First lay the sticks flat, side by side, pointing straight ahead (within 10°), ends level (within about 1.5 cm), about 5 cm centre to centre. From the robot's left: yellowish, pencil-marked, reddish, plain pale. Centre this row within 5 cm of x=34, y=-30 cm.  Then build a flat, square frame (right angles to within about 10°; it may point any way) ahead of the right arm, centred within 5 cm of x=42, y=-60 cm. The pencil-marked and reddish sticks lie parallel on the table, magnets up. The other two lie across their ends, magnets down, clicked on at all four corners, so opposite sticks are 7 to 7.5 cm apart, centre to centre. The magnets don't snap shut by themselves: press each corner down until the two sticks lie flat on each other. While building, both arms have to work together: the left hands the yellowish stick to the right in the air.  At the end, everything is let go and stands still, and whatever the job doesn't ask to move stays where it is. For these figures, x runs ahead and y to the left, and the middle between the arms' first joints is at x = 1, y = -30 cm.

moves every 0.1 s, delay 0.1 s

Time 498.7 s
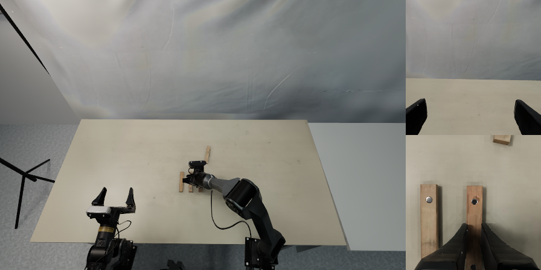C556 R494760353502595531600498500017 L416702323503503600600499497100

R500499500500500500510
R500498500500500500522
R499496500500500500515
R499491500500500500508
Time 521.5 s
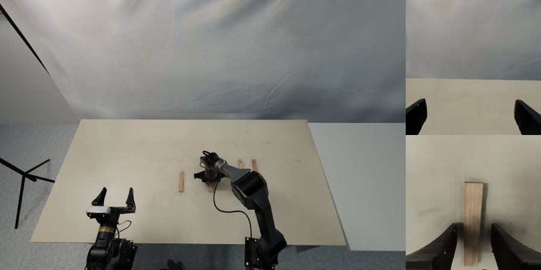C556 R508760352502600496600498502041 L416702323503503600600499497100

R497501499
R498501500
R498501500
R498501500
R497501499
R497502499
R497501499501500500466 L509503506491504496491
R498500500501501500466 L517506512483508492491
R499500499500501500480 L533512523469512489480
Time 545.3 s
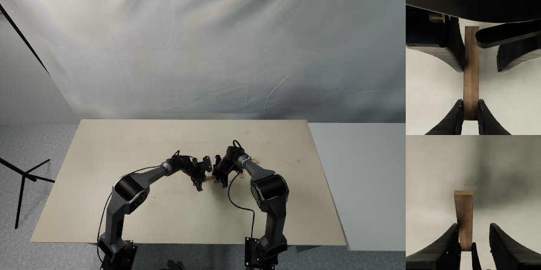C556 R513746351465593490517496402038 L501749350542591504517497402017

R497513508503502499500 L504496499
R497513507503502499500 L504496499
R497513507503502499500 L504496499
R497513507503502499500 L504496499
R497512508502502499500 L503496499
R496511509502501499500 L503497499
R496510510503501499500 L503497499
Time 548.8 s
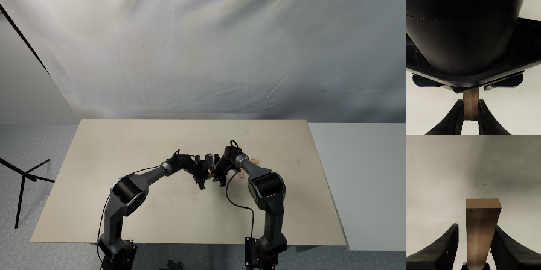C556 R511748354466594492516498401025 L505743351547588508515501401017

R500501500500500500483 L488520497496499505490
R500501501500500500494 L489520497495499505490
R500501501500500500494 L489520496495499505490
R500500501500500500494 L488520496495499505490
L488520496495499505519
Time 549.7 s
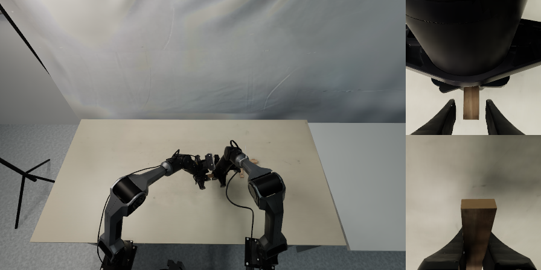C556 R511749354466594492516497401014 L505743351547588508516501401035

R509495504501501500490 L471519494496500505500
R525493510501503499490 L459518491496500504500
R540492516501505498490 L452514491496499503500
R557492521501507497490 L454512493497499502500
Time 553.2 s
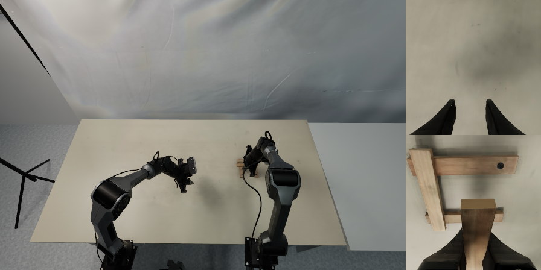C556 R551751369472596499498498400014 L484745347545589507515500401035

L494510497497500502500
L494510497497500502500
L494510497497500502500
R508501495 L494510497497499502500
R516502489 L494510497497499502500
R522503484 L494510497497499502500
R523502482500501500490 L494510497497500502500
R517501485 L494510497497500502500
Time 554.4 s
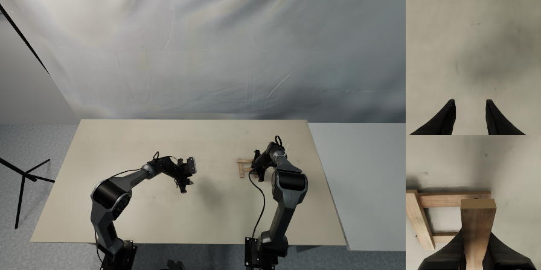C556 R561753363472596499498499400014 L484745347545589507515500401035

R498506498 L495509497497500502500
R498508498 L495509497497500502500
R498509498 L495509497
R498511497 L496509497
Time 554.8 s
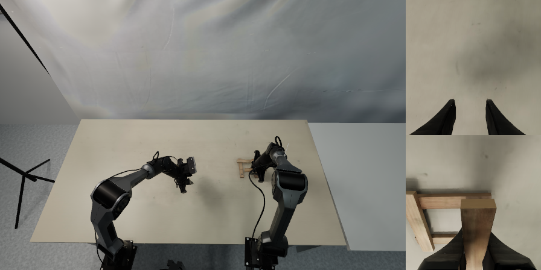C556 R561754363472596500498500400014 L484745347545589507515500401035

R498512497 L496509497
R497513497 L496509497
R498514497 L496509497
R498514496 L496509497
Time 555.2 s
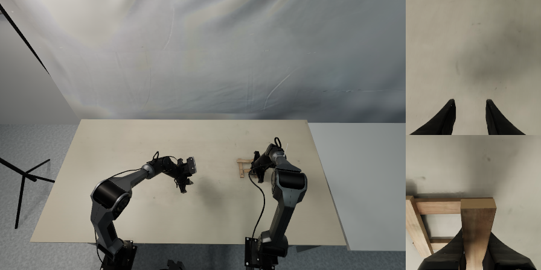C556 R561757363472596500498500400014 L484745347545589507515500401035

R497514496 L496508498
R497510496 L496505498
R497507497 L497503498
R497505497 L498502498
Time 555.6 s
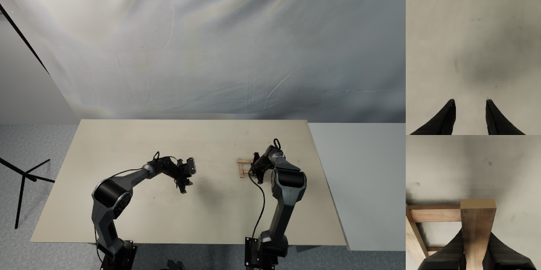C556 R561759363473596501498500400014 L483746347544589506516499401035

R497505497 L499502498
R497504497 L499502498
R497504497 L499502498
R497504497 L499502498
R497504497 L499502498
R497504497
R498504497
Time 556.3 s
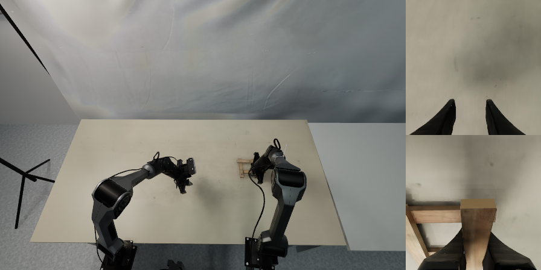C556 R561759363472596501497500400014 L483747347544590505516498401035

R498503497
R498503497
R498503497
R499501499498500500514
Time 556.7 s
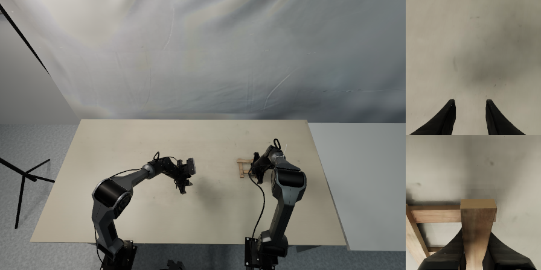C556 R561759363472596501497500400014 L483747347544590505516498401035

R500499500
R500499500499500500522
R501498501499500500512
R501493501500500500506
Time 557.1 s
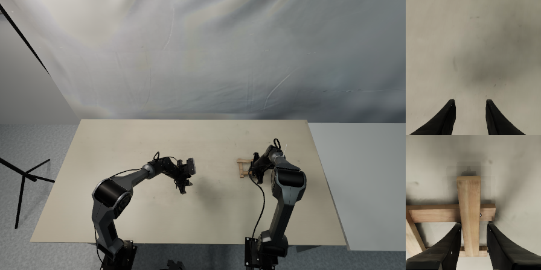C556 R561759363472596500498499400037 L483747347544590505516498401035

R501487502
R501470501
R501453501500501499500
R502446501500501497500
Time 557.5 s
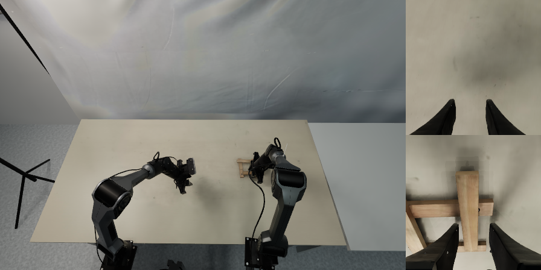C556 R560754363471596499497498400037 L483747347544590505516498401035

R502449500500501496500
R501467498500500494500
R500483497499500494500
R500494498500500495500
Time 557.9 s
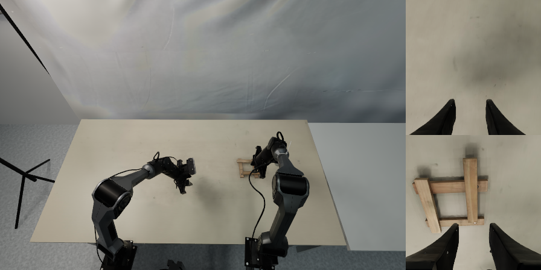C556 R561744363475597499497498400037 L483747347544590505516498401035

R501498499500500497500
R502497500
R502497500
R502497500
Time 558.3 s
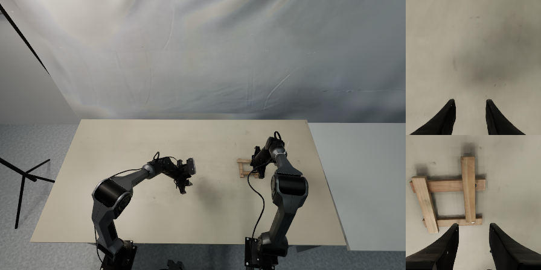C556 R560744362476597497497497400037 L483747347544590505516498401035

R502497500
R502496500
R502496500
R502496501
R501496501
R501496501
R501496501
R501496501
R501496501
R501496501
R501496501
R501496501
R501497501
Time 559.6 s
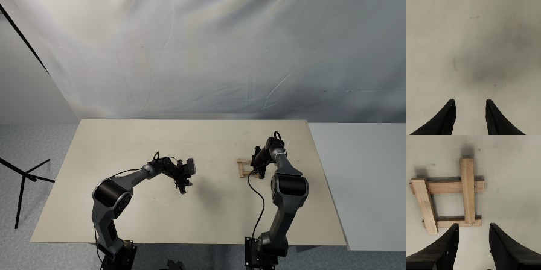C556 R561743362477597498497497400037 L483747347544590505516498401035

R500498501
hold
hold
R501511503500499492500
R501523505500497485500
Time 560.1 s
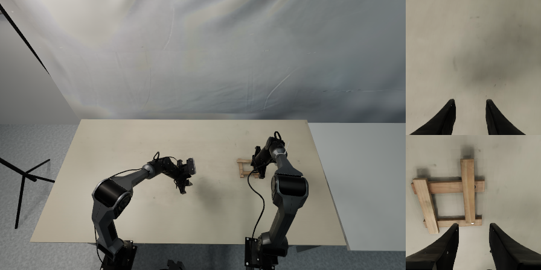C556 R561743362479598498497497400037 L483747347544590505516498401035

R501533505500497482500
R502539503499498483500
R502535501498499490500
R502528500499500495500
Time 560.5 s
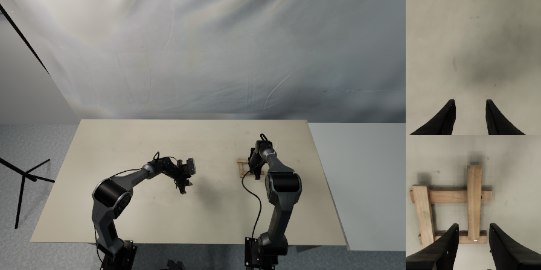C556 R560753364497600499500499400037 L483747347544590505516498401035

R502520499
R501515498
R501511498
R500508498
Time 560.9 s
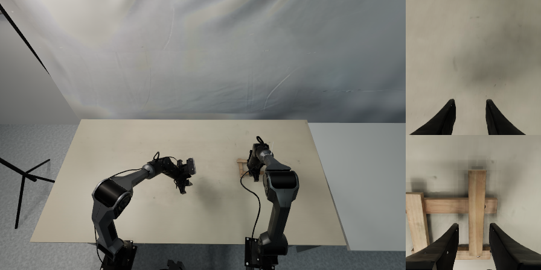C556 R561757364498600500500500400037 L483747347544590505516498401035

R500507497
R500506497
R500506497
R500506497
R500506497
R501507497
R500505497
R500503498
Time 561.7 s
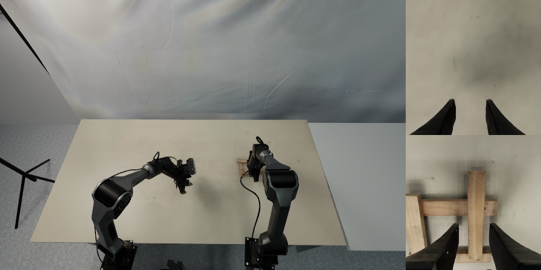C556 R561758364498600498500498400037 L483747347544590505516498401035

R500502499
R500502499
R500502499
R500502499
R500502499
R500502499
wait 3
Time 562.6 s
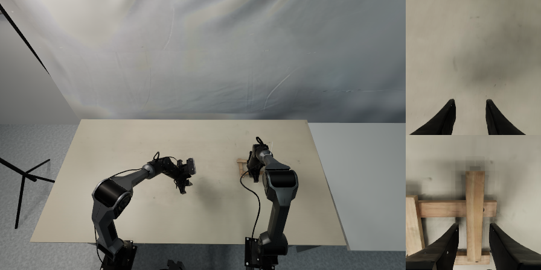C556 R561758364498600498500498400037 L483747347544590505516498401035

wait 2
R500500500500500500470
R500499500500500500470
R500499500500500500483
R500499500499500500492
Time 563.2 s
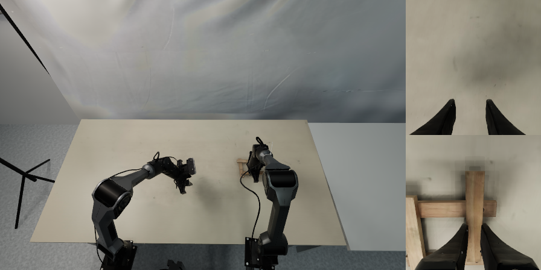C556 R561758364498600498500498400017 L483747347544590505516498401035

R500493500499500500492
R500488500500500500492
R495480500501501500490
R489474499501502500490
R485477500502503501490
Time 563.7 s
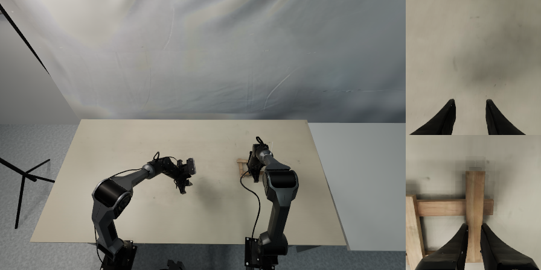C556 R560756363499600497499497400017 L483747347544590505516498401035

R484484500502503501490
R488492500502502501490
R491496500
R495496500
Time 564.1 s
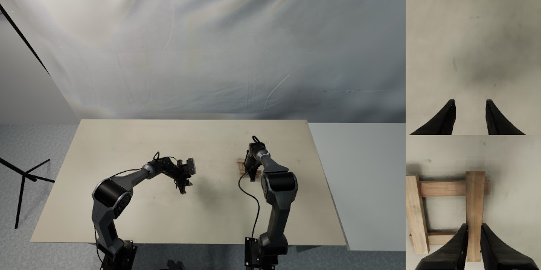C556 R556753362499600498498498400017 L483747347544590505516498401035

R497495501
R498495501
R498495501
R498495501
R498495502
R498494502
R499495502
R499495502
R498496502
R498496502
R499496502
R499496502
R498496502
R498496501
R498496501
R499496502
R499496502
R499496502
R498496502
R498496502
R499496502
R499496502
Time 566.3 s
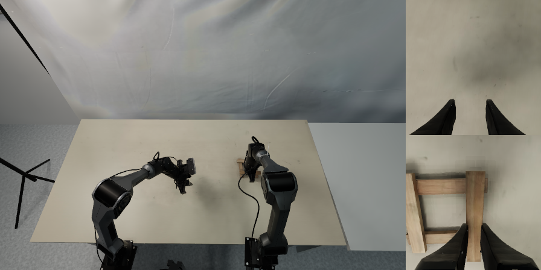C556 R555753362498600498498498400017 L483747347544590505516498401035

R499496502
R499496502
R498499502
R497502501
R498504501
R499506500
R499508500
R499509500
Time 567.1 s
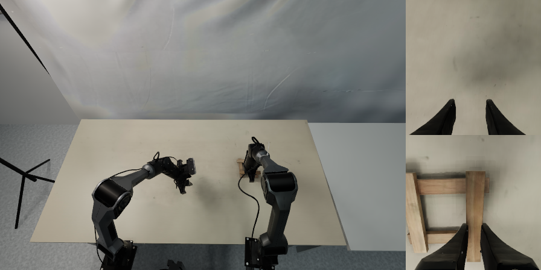C556 R555754362498600499497499400017 L483747347544590505516498401035

R499511499
R499513498
R499514498
R499515498
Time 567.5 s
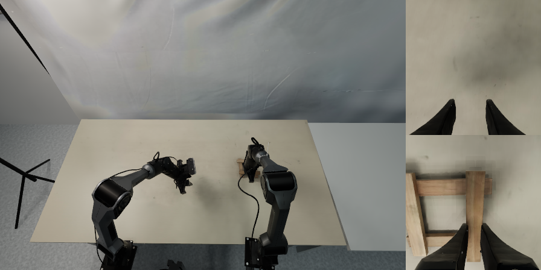C556 R555756363498600500497500400017 L483747347544590505516498401035

R499515498
R500515498
R500512497
R500509497
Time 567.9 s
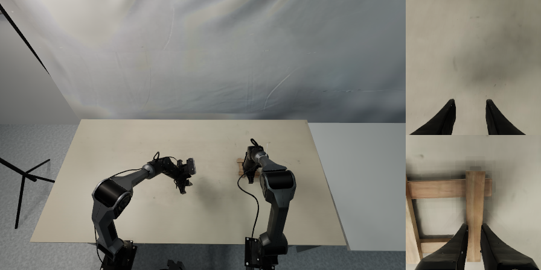C556 R555758363498600500497500400017 L483747347544590505516498401035

R499509497
R499509497
R499509497
R500509497
R500509497
R500509497
R500504499498501500514
R500500500
R500499500498500500519
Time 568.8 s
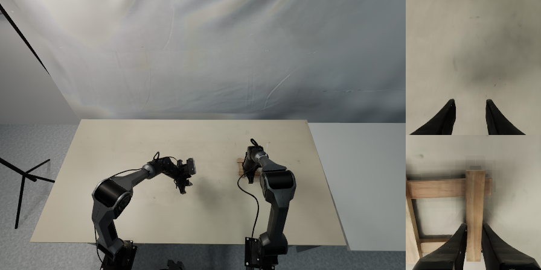C556 R555758363498600500497500400029 L483747347544590505516498401035

R500499501499500500509
R499494499
R499489499
R499471499499500502500
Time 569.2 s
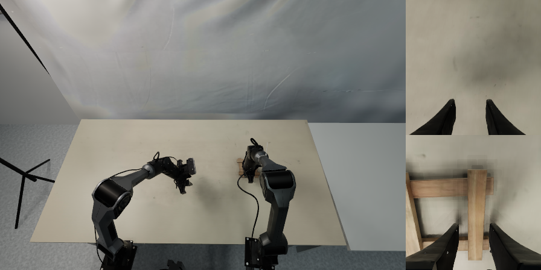C556 R555757363498600499497499400037 L483747347544590505516498401035

R499455500
R499453499500500509500
R499458497499500515500
R500478496499499516500
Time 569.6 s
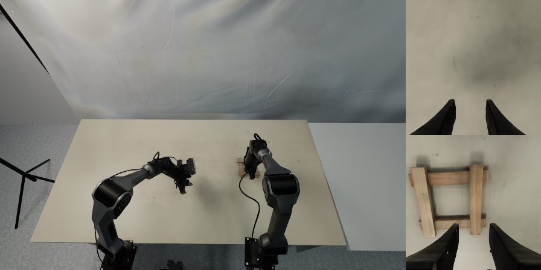C556 R554744363491600500495499400037 L483747347544590505516498401035

R499493497499499514500
R499502499500499509500
R499505498499499505500
R500506497499499503500
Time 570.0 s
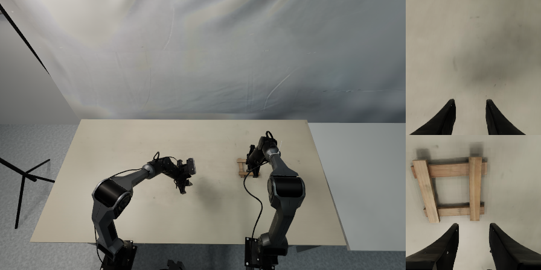C556 R554742363479598500496499400037 L483747347544590505516498401035

R501505498
R502505498
R502504499
R502504499
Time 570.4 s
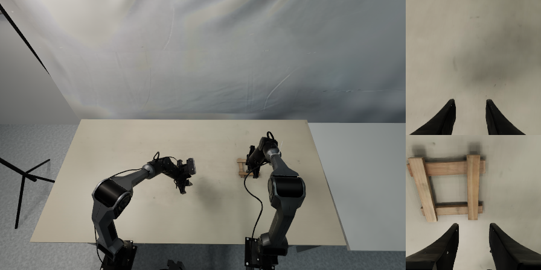C556 R554742363478598500496499400037 L483747347544590505516498401035

R501504499
R501504499
R501504499
R501504499
R501504499
R501503499
R502502499
R501502499
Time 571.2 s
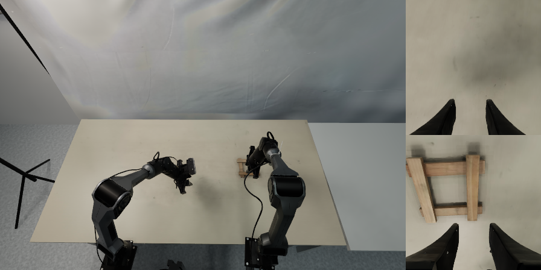C556 R554743363478598499496498400037 L483747347544590505516498401035

R501502500
R501502500
hold
hold
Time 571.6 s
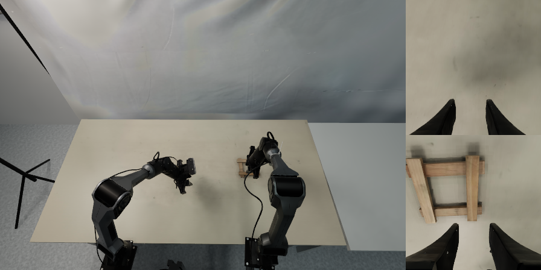C556 R554743362478597499496498400037 L483747347544590505516498401035

hold
hold
hold
hold
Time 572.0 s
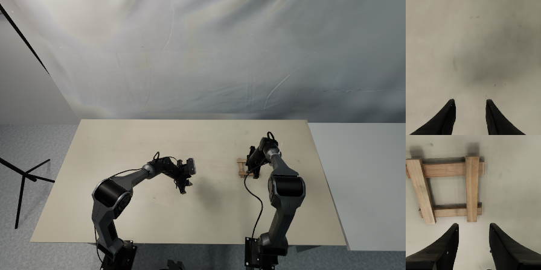C556 R554743362478597499496498400037 L483747347544590505516498401035

hold
hold
hold
hold
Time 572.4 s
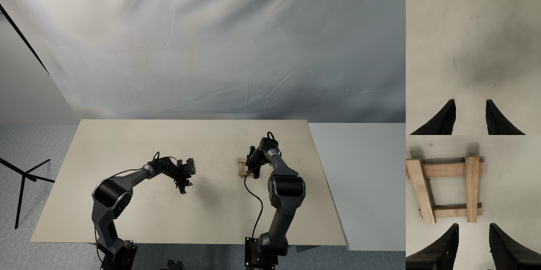C556 R554743362478597499496498400037 L483747347544590505516498401035

done
